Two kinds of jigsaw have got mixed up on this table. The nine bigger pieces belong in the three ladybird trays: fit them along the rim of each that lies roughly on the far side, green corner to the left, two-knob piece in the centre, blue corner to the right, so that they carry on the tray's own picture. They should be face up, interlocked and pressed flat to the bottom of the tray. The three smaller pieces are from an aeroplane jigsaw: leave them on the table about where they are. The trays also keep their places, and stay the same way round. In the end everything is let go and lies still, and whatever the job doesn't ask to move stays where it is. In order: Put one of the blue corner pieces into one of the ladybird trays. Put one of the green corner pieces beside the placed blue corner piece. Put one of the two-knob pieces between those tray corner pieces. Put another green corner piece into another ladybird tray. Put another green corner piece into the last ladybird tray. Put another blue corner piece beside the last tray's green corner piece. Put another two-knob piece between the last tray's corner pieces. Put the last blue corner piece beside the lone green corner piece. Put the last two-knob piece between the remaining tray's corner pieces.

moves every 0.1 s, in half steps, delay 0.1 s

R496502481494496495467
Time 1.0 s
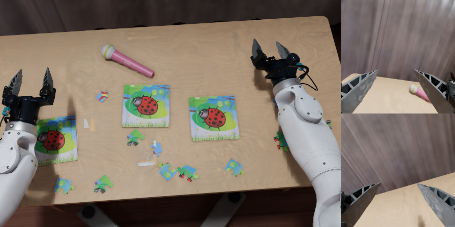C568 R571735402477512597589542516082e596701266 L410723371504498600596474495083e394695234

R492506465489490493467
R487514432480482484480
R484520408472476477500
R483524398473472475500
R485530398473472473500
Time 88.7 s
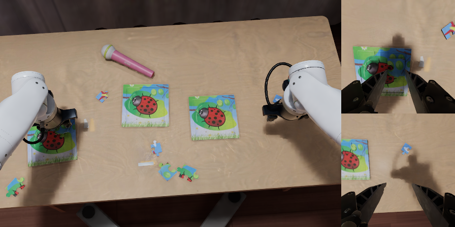C568 R581750344506600506600494506058e609660273 L420767341502600501598498519039e404672270

L493500509
L496500504
hold
hold
hold
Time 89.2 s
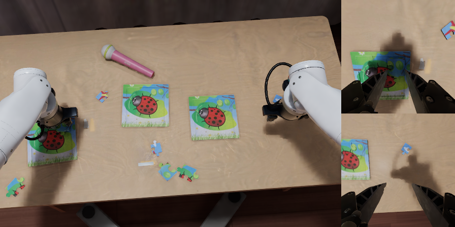C568 R581750344506600506600494506058e609660273 L419767343501600501599499516039e407671273

hold
hold
hold
hold
L500504502
L502510502502500498500
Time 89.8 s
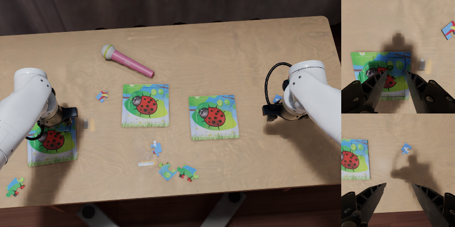C568 R581750344506600506600494506058e609660273 L419767343500600501599500516039e407672273

L504510500
L500510498
L498504500e503486506
Le503484506
hold
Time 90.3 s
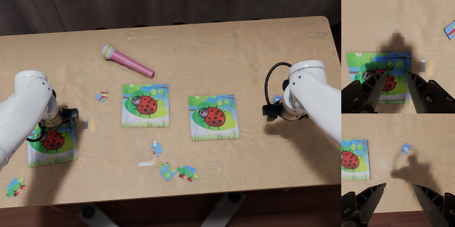C568 R581750344506600506600494506058e609660273 L419770343501600502599499516039e408672273

hold
hold
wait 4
L502502498
L504504498
L504504500
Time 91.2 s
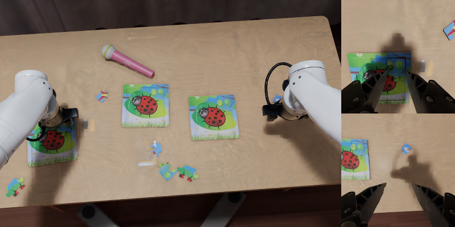C568 R581750344506600506600494506058e609660273 L420769344501600502599499516039e408671274

L504504502
L502504502e511486513
L502504502e513482513
L498498504
L500500504
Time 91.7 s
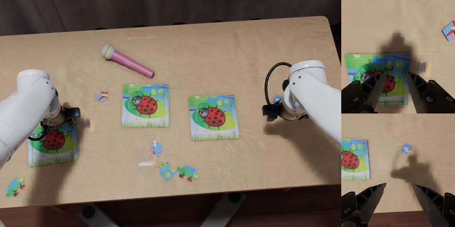C568 R581750344506600506600494506058e609660273 L421770344501600502599498516039e410669275

hold
hold
hold
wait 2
L498496498496502500500
L496492496492502499500
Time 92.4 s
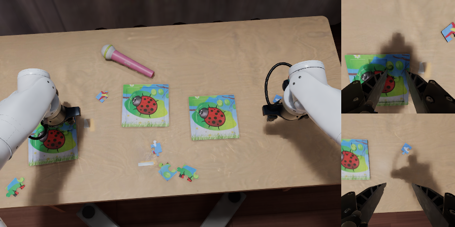C568 R581750344506600506600494506058e609660273 L421770344501600500599499515039e412668277

L496492500490500499500
L498492500488500497500
L487490505492502503500
L477488504493502509500
L484492502495502506500
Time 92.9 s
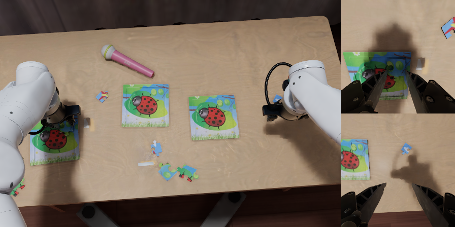C568 R581750344506600506600494506058e609660273 L421769344505600492599496516039e422662284

L488496503e523492511
L490498503
hold
Le492498497
Le492500497
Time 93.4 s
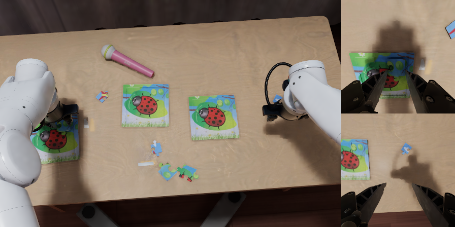C568 R581750344506600506600494506058e609660273 L420769344503600491599499515039e427661286

Le492500497
Le490500497
Le490500497
Le490500495
Le488500495
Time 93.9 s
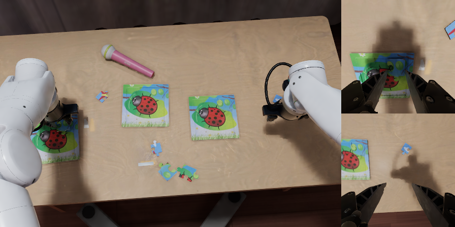C568 R581750344506600506600494506058e609660273 L420768344503600491599498515039e428661287

L506502499
L512504499498504500500
L508504499
L502506498
L498510496
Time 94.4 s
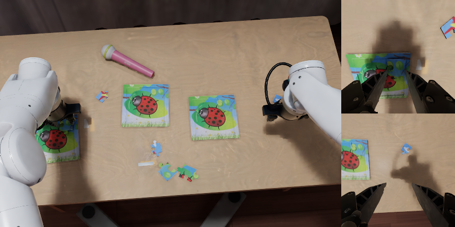C568 R581750344506600506600494506058e609660273 L422768344503599490599498513039e430661287

L500508498
L498504498
L498504498
L500504496
L500504496
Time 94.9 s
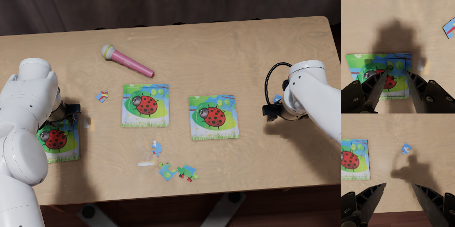C568 R581750344506600506600494506058e609660273 L421769344503599490599498513039e430661287

hold
hold
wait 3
L502500502
L504500504
L506500505
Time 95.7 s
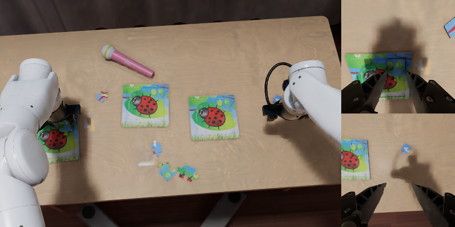C568 R581750344506600506600494506058e609660273 L422770344503599490599498513039e431661288

L504502504
hold
L500500502
hold
hold
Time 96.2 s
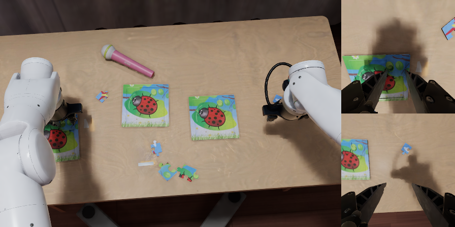C568 R581750344506600506600494506058e609660273 L422770345503599490599498513039e434662289

hold
hold
hold
Le492500497
Le492500497
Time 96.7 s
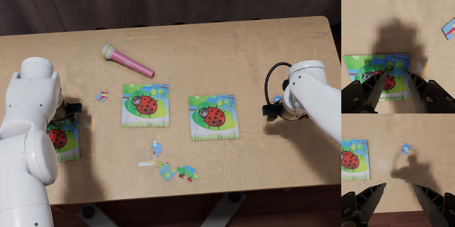C568 R581750344506600506600494506058e609660273 L422770345503599490599499513039e435662289

Le490500497
Le490500497
L502500500500500500506
L502500500500500500506
hold
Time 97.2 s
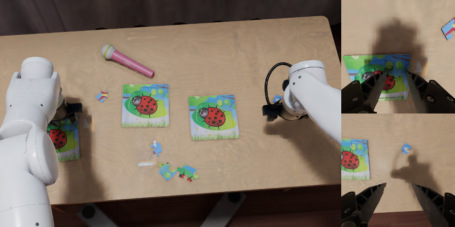C568 R581750344506600506600494506058e609660273 L422770345503599490599498513042e435662289

hold
hold
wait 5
L498484500500500500506
L496468498500498500506
L484460482506490501500
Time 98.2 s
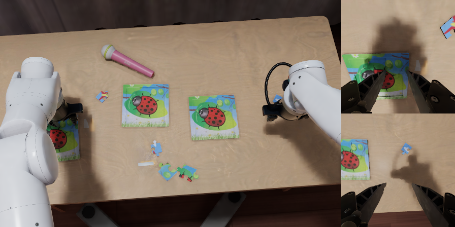C568 R581750344506600506600494506058e609660273 L423768345503599490599498513048e434659288

L472464463508480503500
L451472428510468503500e432400460
L441482411514460503500e406406440
L446488400514452501500
L450492402514454503500
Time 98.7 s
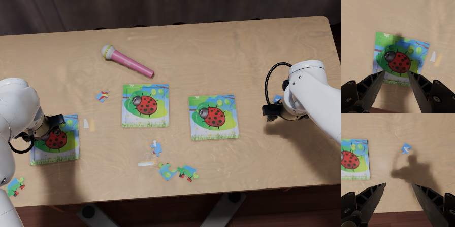C568 R581750344506600506600494506058e609660273 L409762328498600502591501542049e419639278

L452500404514456503500
L452508404513456505500
L448518402511454507500e414508402
L448524402511454507500e420522401
L464522426510464505500
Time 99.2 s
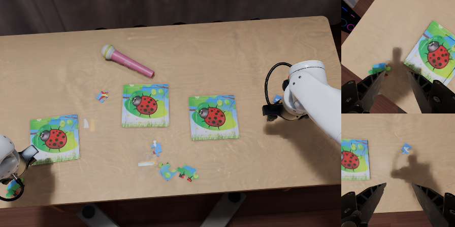C568 R581750344506600506600494506058e609660273 L396764306488599511570501572049e399634259

L476516447506476503500
L488508477502490502500e476518461
L497504492e483516474
L506500505
hold
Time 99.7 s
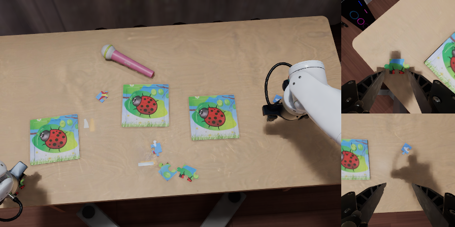C568 R581750344506600506600494506058e609660273 L391767297483598512559500581049e391638248

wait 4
L500508500
L500514500
L500516500e482530480
L500510502e477532467
L502510500
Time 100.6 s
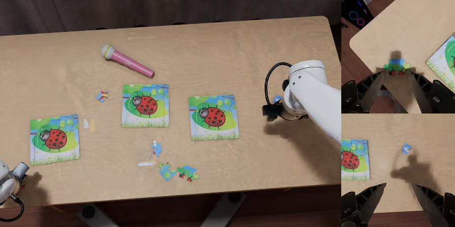C568 R581750344506600506600494506058e609660273 L391769297483598511559501581049e390641246

L500510502
L498510502e490522483
L498506502e486526476
L502506500
hold
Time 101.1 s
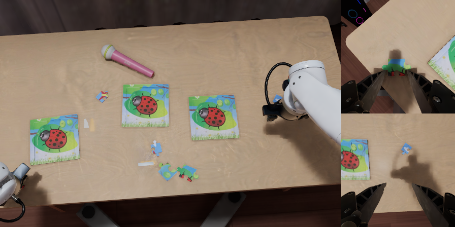C568 R581750344506600506600494506058e609660273 L391772297484598511559500581049e387647242

hold
L498502502e492516483
L498502502502500500486e492516483
L500502498500500498486
L500500500500500500491
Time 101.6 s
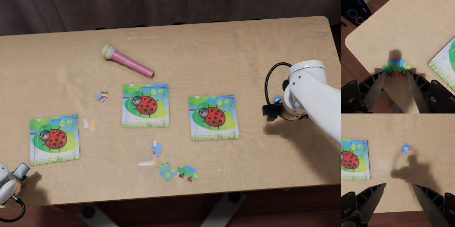C568 R581750344506600506600494506058e609660273 L391772297484598512559500581042e386649240

L500500500
hold
hold
L500500500500502500506
L500480500
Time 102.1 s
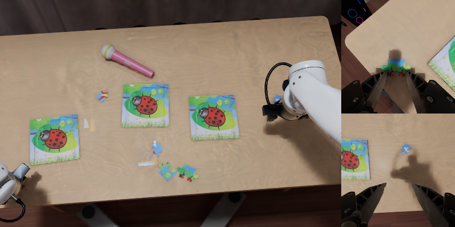C568 R581750344506600506600494506058e609660273 L391772297483598512559500581040e386648240

L502460502
L509454527500510496500
L517458544501518494500e500498498
L525468571499530494500e512496538
L535480586497540492500
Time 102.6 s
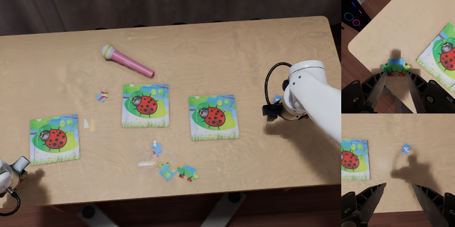C568 R581750344506600506600494506058e609660273 L395763304490599511569499572040e387647241

L538492595495544493500
L538498593495542493500
L538506593493542493500e545520587
L536510592493544493500e551534586
L540520593493542493500
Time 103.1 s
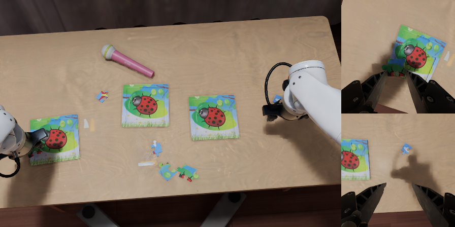C568 R581750344506600506600494506058e609660273 L404762325501600508590496544040e396648260

L540526593492542495500
L533524572494532497500
L523520551496520500500
L508510523498510502500
L503504508
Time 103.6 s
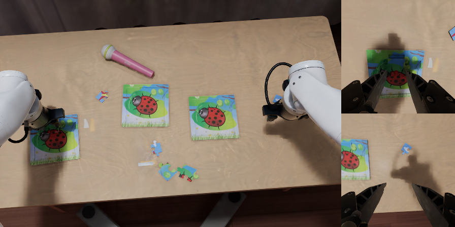C568 R581750344506600506600494506058e609660273 L412767342506600501598494517040e410658277

hold
hold
L500506502
L500512502500500498500
L502512502
L500510500
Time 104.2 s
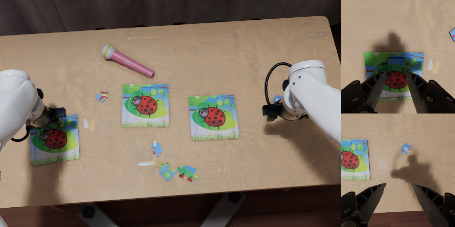C568 R581750344506600506600494506058e609660273 L412768343506600502598493517040e412660278

L502504500
Le509494507
Le509494507
hold
hold
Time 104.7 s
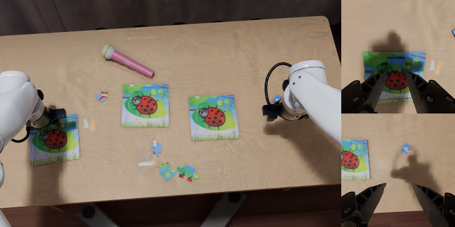C568 R581750344506600506600494506058e609660273 L413769343507600502598493516040e413660279

hold
hold
hold
hold
hold
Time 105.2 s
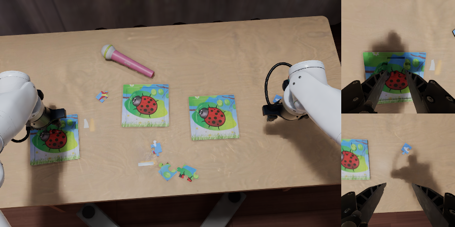C568 R581750344506600506600494506058e609660273 L412769343507600501598493516040e413660279

hold
L500500504
L499502506
L498504504
L498504502
L498502502
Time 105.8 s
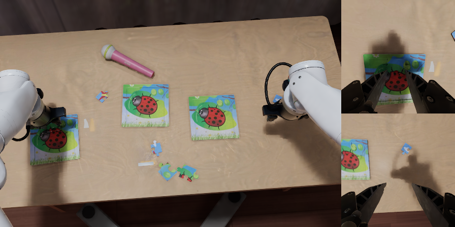C568 R581750344506600506600494506058e609660273 L412769344507600502598493517040e414660279

L500502502e517496510
Le515496510
L496500502
hold
hold
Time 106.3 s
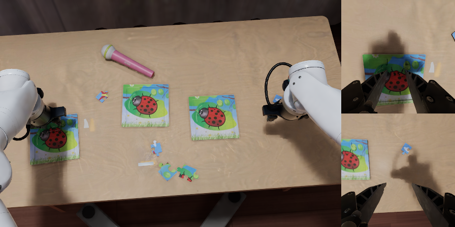C568 R581750344506600506600494506058e609660273 L412769344507600502598493516040e416660280

hold
hold
hold
hold
hold
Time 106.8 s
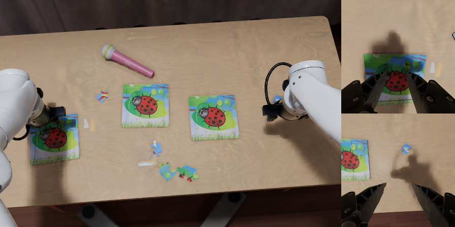C568 R581750344506600506600494506058e609660273 L412769344507600502598493516040e416660280

hold
L500500500500500500514
L500500500500500500506
hold
hold
hold
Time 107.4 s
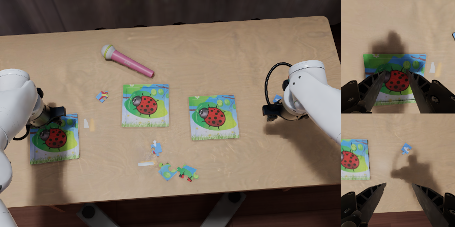C568 R581750344506600506600494506058e609660273 L412769344507600502598493516046e416659280

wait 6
L502484500
L502470498500502500500
L517464496504518500500
L534468488508532503500
L560476480510548501500
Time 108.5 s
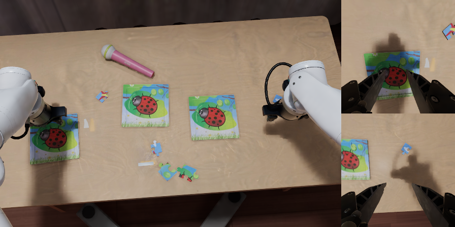C568 R581750344506600506600494506058e609660273 L416764343506600503600494504046e414653279

L571482475512558499500e497442490
L578490470512560497500e501452492
L574494470512562497500
L578496470513562495500
L576496470513560495500
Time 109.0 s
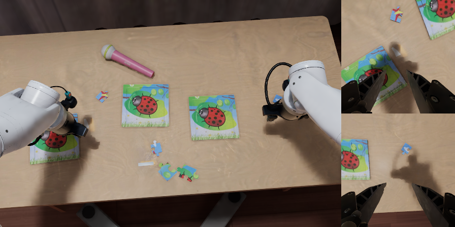C568 R581750344506600506600494506058e609660273 L433762337510599510589495455046e414644277

L577496472511560493500
L577496472509560491500
L575498472509560491500
L573498472509562489500
L575498474507562489500e513504509
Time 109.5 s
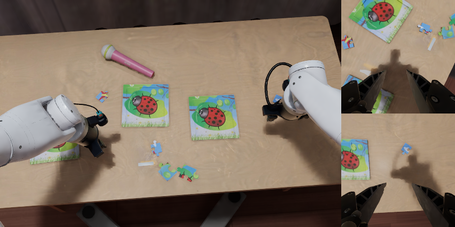C568 R581750344506600506600494506058e609660273 L455762329526596510545497411046e417640278

L573498474505560488500e515508512
L579500474503560486500
L577502474503560488500
L577500476503560486500
L577500474501560486500
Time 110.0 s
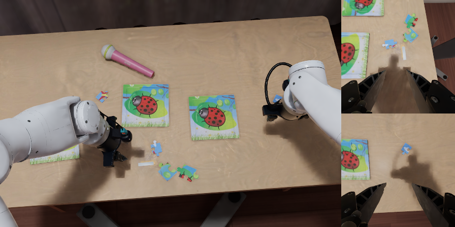C568 R581750344506600506600494506058e609660273 L472762323537593497496498400046e423642282

L575506476499560488500
L579510476497560488500
L579518476495560487500
L579524476495560487500
L562522483495546491500e552556518
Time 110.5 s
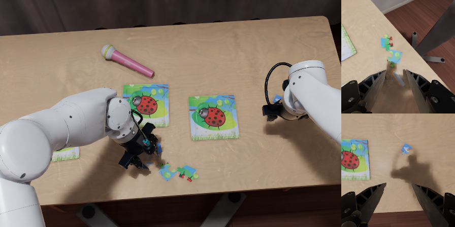C568 R581750344506600506600494506058e609660273 L491764316540588472444499417046e436650289

L546516487497532494500e537546510
L525508497498514496500
L508504499
hold
hold
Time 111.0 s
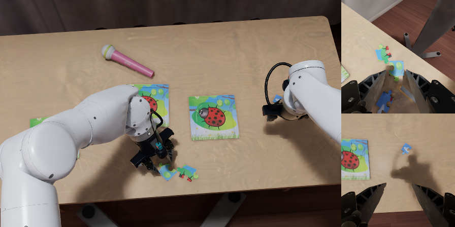C568 R581750344506600506600494506058e609660273 L498767314536586463429500430046e444658291

hold
L502506500
L502512498
L502516498
L500510498
L500510500
